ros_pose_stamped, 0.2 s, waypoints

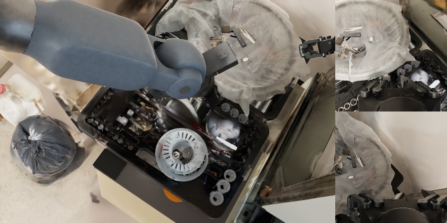R 674 -265 231, 54 -8 -84, 43 -83 36, 103. L 535 -82 94, 35 -40 -84, -76 -65 -1, 23. Camera 143 51 870, 36 -4 -93, 29 -95 15
right_pose: {position: {x: 0.6738, y: -0.2651, z: 0.2311}, orientation: {x: 0.921, y: 0.266, z: 0.259, w: 0.120}}
right_gripper: {position: 0.1032}
left_pose: {position: {x: 0.5346, y: -0.0817, z: 0.0936}, orientation: {x: 0.873, y: -0.401, z: 0.255, w: 0.113}}
left_gripper: {position: 0.0234}

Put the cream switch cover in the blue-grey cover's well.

right_pose: {position: {x: 0.6736, y: -0.2649, z: 0.2309}, orientation: {x: 0.921, y: 0.267, z: 0.258, w: 0.121}}
left_pose: {position: {x: 0.5560, y: -0.0810, z: 0.0916}, orientation: {x: 0.865, y: -0.404, z: 0.273, w: 0.120}}
left_gripper: {position: 0.0231}
